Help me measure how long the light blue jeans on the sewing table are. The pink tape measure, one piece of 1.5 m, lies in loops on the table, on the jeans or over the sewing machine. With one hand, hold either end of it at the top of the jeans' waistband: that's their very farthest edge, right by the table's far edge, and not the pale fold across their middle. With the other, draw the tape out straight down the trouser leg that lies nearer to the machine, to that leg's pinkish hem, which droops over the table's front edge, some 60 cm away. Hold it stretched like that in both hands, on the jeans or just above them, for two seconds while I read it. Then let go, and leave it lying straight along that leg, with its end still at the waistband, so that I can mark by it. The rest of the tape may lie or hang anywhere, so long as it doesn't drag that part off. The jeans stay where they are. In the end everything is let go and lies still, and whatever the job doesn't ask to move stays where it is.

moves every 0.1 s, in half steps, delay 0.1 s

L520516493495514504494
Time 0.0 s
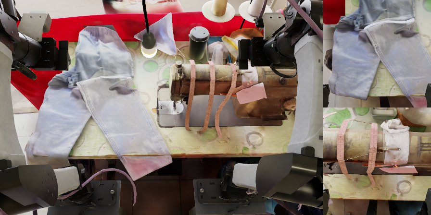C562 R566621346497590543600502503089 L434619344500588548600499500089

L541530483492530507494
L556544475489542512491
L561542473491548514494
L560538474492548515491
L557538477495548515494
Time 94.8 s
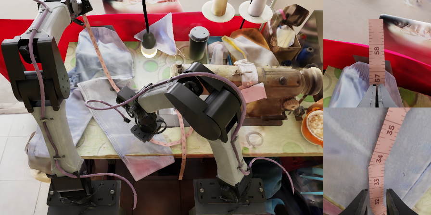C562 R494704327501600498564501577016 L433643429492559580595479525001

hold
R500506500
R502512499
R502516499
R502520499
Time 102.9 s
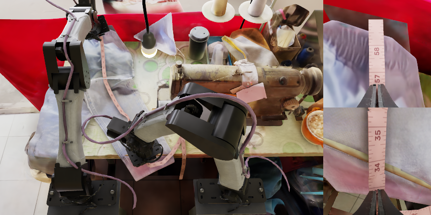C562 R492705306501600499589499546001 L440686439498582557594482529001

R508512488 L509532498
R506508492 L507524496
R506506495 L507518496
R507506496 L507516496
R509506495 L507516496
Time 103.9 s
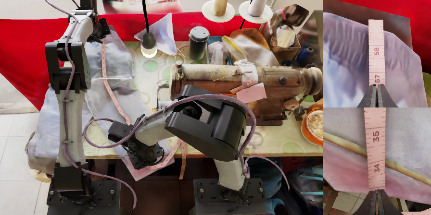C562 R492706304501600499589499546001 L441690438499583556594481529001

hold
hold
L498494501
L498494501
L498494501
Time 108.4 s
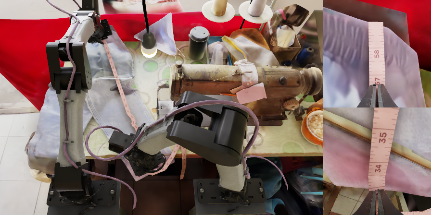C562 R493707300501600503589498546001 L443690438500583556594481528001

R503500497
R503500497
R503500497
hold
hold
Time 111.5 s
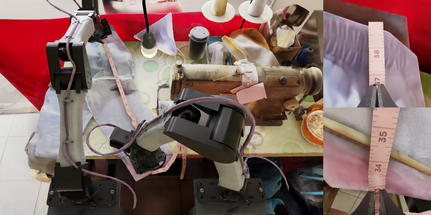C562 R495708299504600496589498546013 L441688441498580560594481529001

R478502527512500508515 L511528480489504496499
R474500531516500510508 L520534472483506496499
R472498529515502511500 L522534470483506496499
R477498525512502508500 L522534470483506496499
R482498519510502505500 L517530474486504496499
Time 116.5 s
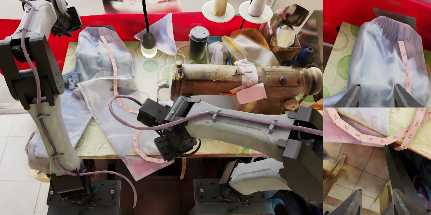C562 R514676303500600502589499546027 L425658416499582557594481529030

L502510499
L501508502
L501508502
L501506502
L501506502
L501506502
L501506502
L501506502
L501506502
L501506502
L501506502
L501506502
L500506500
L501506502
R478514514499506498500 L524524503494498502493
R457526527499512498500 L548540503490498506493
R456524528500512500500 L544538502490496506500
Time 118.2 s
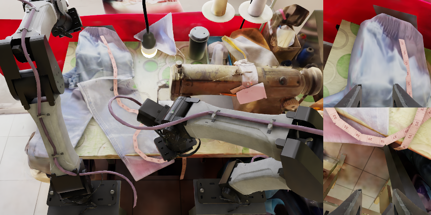C562 R514678303504600500589497545027 L426661416499584555594482529024

R438522538502516506500 L554542501489496509492
R427520545504520507500 L551546498488492511492
R436516540504516507500 L533538498489490509495
R435522541502518506500 L537546497488490511492
R433522542502520506500 L546546497486490512492
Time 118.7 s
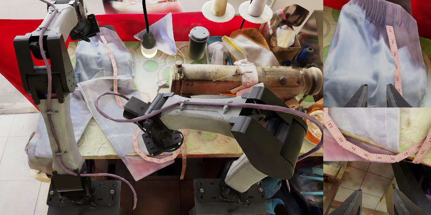C562 R505683309504600499593497537027 L439669417496587549595488529013

R439520537502518506500 L533530498491490511500
R438524538502518506495 L540532500491490514500
R436526540501520504495 L537530503491490514500
R442520534501516504500 L522520504493490514500
R445522534501516504500 L517524501495490510491
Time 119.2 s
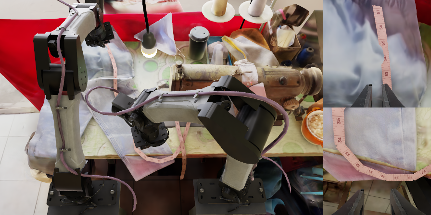C562 R494689315503600498596497528023 L449678417491590542595496530008

R453518528501516504500 L507522496497492508491
R451520529500516503500 L504520499500492506500
R457520527501514502500 L503522500500492506500
R464516523501512502500 L503526500501494504500
R470512518501510502500 L502528499500494506500
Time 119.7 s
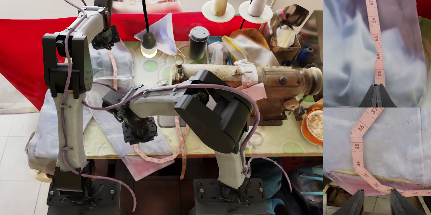C562 R488693319503600498598498520023 L451682417488591541595498532000

R473510515501508502500 L499528498498496504500
R476510515501506502500 L498524501501496504500
R476510515501506502500 L498522501501496504500
R476512515501506502500 L498522501501496504500
R478510514501506502500 L498518501501496504500
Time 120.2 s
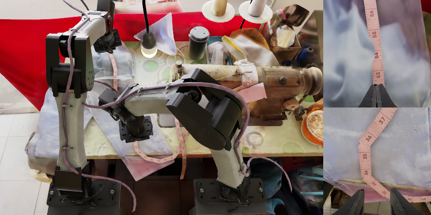C562 R485694320503600498598498518023 L452686417488591540595498532000

R482508510 L499514498
R487506509 L497510497
R488504508 L496506498
R488504508 L496506498
R488504508 L496506498
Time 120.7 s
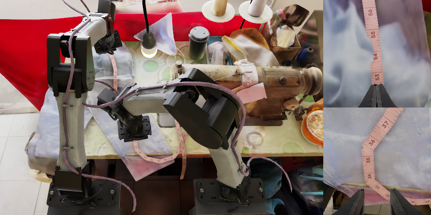C562 R484695321502600498599498516023 L452688417488591540595498533000

R490504506 L497506497
R494502502 L499504498
hold
hold
hold
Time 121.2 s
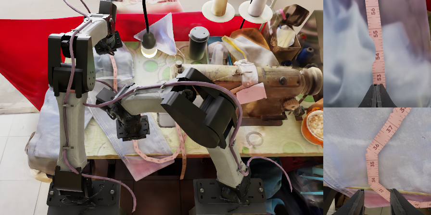C562 R483695322502600498599498515023 L451688416486591540594500534000

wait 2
R497514500500496500500
R496526498
R495534497500494500500
R496532495500492500500
R500526494500492500500
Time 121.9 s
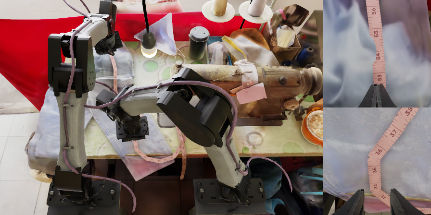C562 R482699323501600498599499515023 L451688416485591540594500534000

R505524493499494498500
R509524492
R511526491497496497500
R512528489497496497500
R512524489497494497500
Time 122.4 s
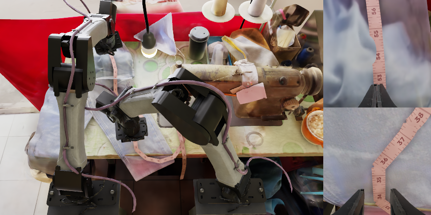C562 R481702323501600499599500516023 L451688416485591540594500534000

R511518488497494497500
R509512489
R512510489
R512510489
R512510489
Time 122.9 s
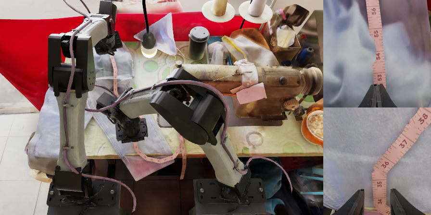C562 R481703323501600499599500516023 L451688416485591540594500534000

R511508491
R506504492
R503502495
hold
hold
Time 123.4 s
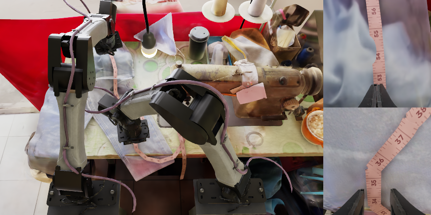C562 R482704322502600498598499518023 L451688416485591540594500534000

R499504498
R499510498
R500516500
R500520500
R500520500
R497518500
R496520501
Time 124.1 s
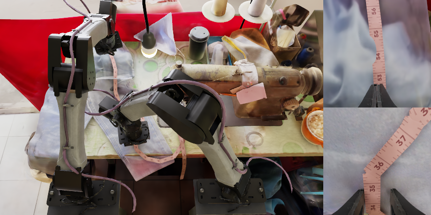C562 R483707322503600497598498518023 L451688416485591540594500534000

R500500500
hold
R500498500
R498496501
R498494501
R498492501
R498490501
R498490501
R498488501
R500486503
R500484503
R500482503
R500480503
R500480503
R501480502500500500486
R500482503500500500486
R503484503500500500492
R497484505
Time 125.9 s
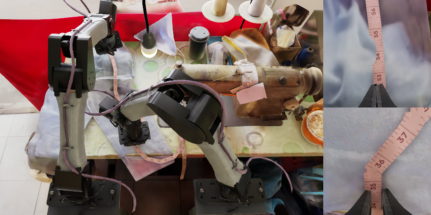C562 R484707321504600496598497519009 L451688417486591540594500534000

R494484508
R491484508504502505500
R489494509504502505500
R491498508504502505500
R492502507
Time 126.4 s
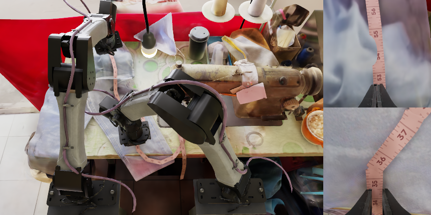C562 R484706321504600496598497519009 L451688417486591540594500534000

R494502508
R494502508
R495514507
R494518505
R495518504
R501518502
R504516499
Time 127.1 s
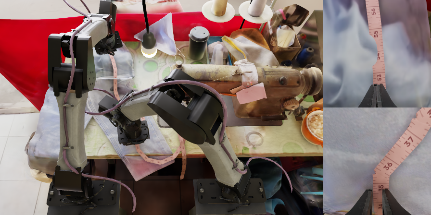C562 R482706322501600498598500519009 L451688417486591540594500534000

R507530499
R509534498
R510532496
R510526496
R512526495
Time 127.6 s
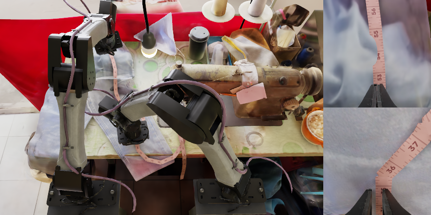C562 R481707322500600498598500519009 L451688417486591540594500534000

R512538495498500494490
R512538492498500494490
R516538494499500493500
R518536493498500491500
R519536494498502491500
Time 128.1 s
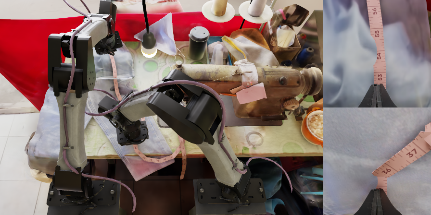C562 R481707322499600498598501519000 L451688417486591540594500534000

R519536494498502491500
R519536494498500491500
R519534494498500491500
R519532494498500491500
R518532493498500491500
R500500500500500500500
hold
R501500502
R500498500
R500496500
R500494500
R500494500
R500494500
R500494500
R501494502
R500494500
R498494501
R500494500
R500494503
R498494501
R500486500
R500476500
R503476500500500506514
R507476499498502510510
R510476496496502514516
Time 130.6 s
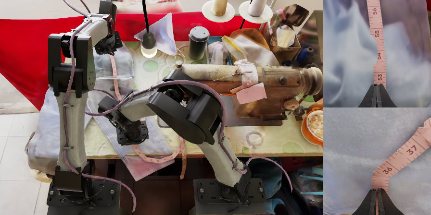C562 R481706322498600498598502519011 L451688417486591540594500534000

R511476498496502517508
R504476502498500513505
R495476504499498511500
R484474509502498511500
R485474507502498511500
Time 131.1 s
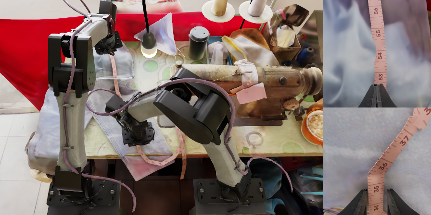C562 R484707321496600496598505518018 L451688417486591540594500534000

R487474509504498510500
R488474508502498509500
R488478508504500507500
R493488504
R497496503
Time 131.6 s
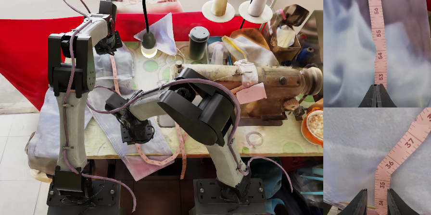C562 R483704322491600497598509518018 L451688417486591540594500534000

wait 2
R500506500
R500512500
R500512500
R502518499
R505524496
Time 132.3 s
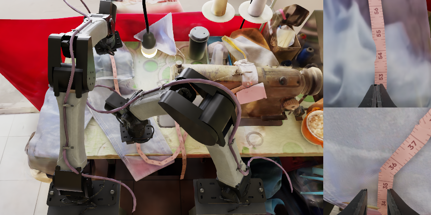C562 R482704322490599498598510518018 L451688417486591540594500534000

R507530496
R509536495
R509534495496500495500
R510536494495500494500
R510538494495500494500
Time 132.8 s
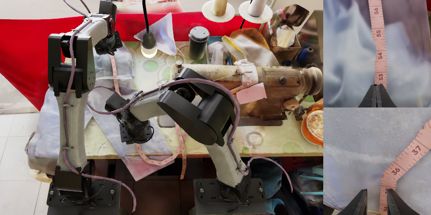C562 R481705322489599499598511518018 L451688417486591540594500534000

R512536492495500494500
R509536492496500495500
R512538492498500494500
R512536492496500493500
R512534492496500493500
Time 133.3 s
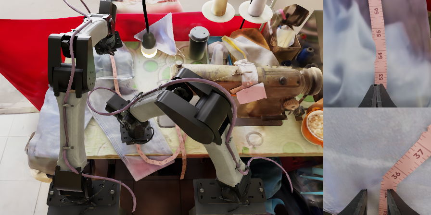C562 R481707323489599498598511518018 L451688417486591540594500534000

R500500500500500500500
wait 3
R500502500500500500491
R500504500500500500491
R500504500500500500495
R499504498
R499504498
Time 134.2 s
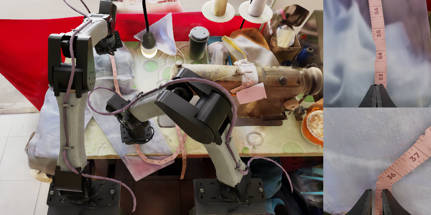C562 R482707323489599498598511518009 L451688417486591540594500534000

R499504498
R499514498
R499516498
R500516497
R502516496
R505516496
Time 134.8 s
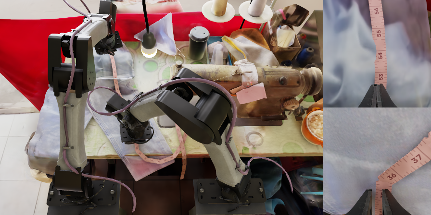C562 R481707323487599499598513518009 L451688417486591540594500534000

R502528496
R502530496
R502528496
R503528497
R503528497
R503530497
R503530497
R503530497
R503530497
R502530496
R503528497497500497490
R503528497497500497490
R500528497
R499528498
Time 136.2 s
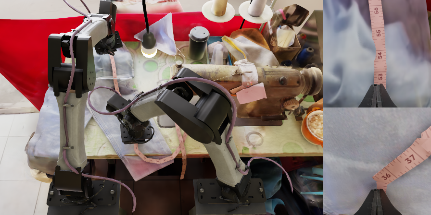C562 R481707323488599499598512518000 L451688417486591540594500534000

R499528498
R499528498
R499526498
R499526498
R499526498
R499526498
R500500500500500500500
hold
R500500500
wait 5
R500490497
R499480498
R506478495499500496514
R510478494499500490511
R513478494499500487508
R513478494499500487511
R515478493501500486511
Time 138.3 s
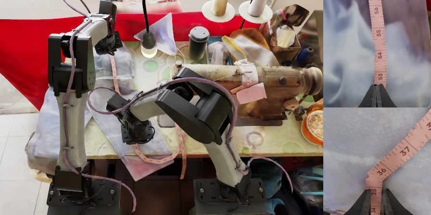C562 R483706322491600497598509518015 L451688417486591540594500534000

R515480493502500485506
R512480495502500487500
R506480500503500492500
R503482503503502495500
R501484504
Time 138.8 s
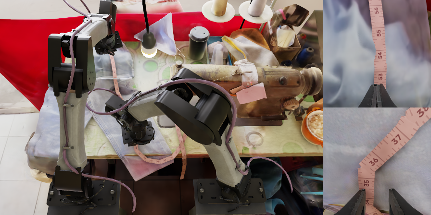C562 R485706321497600496598504519021 L451688417486591540594500534000

R498484504
R498484504
R498486504
R498488501
R500492500
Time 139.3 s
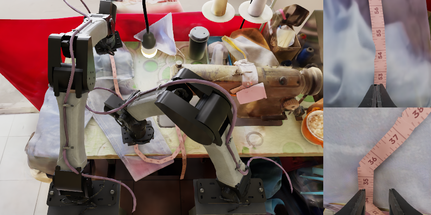C562 R485704321498600497598502518021 L451688417486591540594500534000

R500496500
hold
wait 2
R494504500
R490506498
R487510498
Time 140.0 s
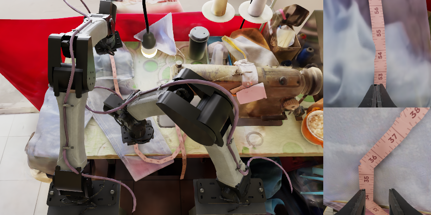C562 R484703321498600498598502518021 L451688417486591540594500534000

R489516496
R495524497
R499530498
R500536500
R502540499
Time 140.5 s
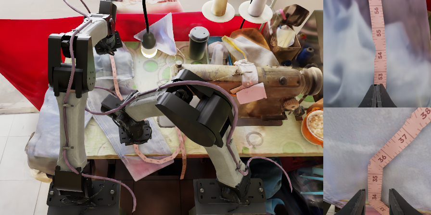C562 R483703321497600499598504518021 L451688417486591540594500534000

R503542497
R505542496
R505542496
R507544496
R510540494
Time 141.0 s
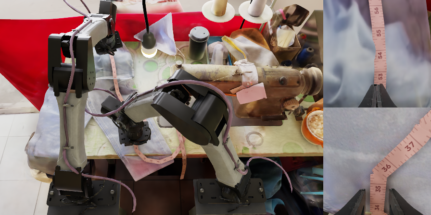C562 R482707322496600499598504518021 L451688417486591540594500534000

R510534494
R512532492496500495500
R513532491495500494500
R513532491496500495500
R513532491495498494500
R500500500500500500500
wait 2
R502498499
R500496500
R500494500
R500492500
R500490500
R500488500
R500486500
R500486500
R500486500
R500490500
R500490500
R500490500
R500490500
R500502500
R500506500
R500506500
R500506500
R500506500
R498520501500500500492
R498524501500500500492
R502524499500500500495
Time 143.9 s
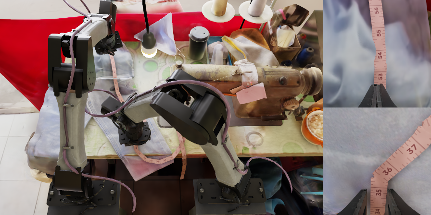C562 R482707322496600499598504518014 L451688417486591540594500534000

R500524497
R500524497
R502522499
R502528499499500498495
R500530497499500498495
R500530497
R500530497
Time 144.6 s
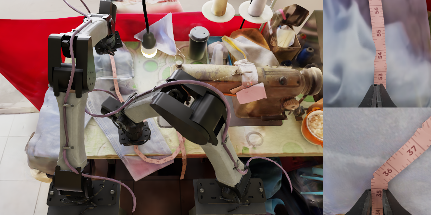C562 R481707322496600500598504518009 L451688417486591540594500534000

R500530497
R500528497
R500532497
R500534497
R500534497
R500534497
R500534497
R500538497
R500538497
R500538497
R500538497
R500538497
R500538497499500498490
R500538497499500498490
R502538496
R502538496
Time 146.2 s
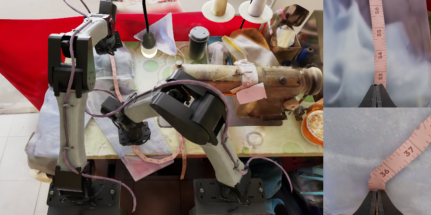C562 R481707322496600500598504518001 L451688417486591540594500534000

R502538496
R502538496
R502538496
R502540496
R502540496
R500500500500500500499
hold
R500500500
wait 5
L500506500498498504500
L500512500497494508500
L500514500496494511500
L502520499495492512500
L502522496493492514500
L497518497495492512500
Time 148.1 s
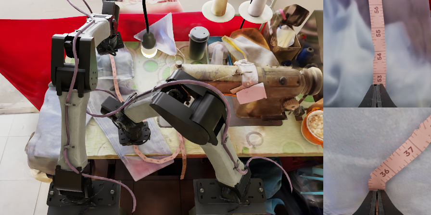C562 R481707322496600500598504518001 L452690417481590538593505536000

L496518495498494510500
L493518495498494507500
L495522497498496504500
L496526495
L497530497
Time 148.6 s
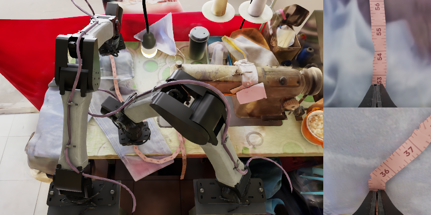C562 R481707322496600500598504518001 L452692417478590537593507537000

L497532497
L496534495
L496536493
L496532493
L498524494
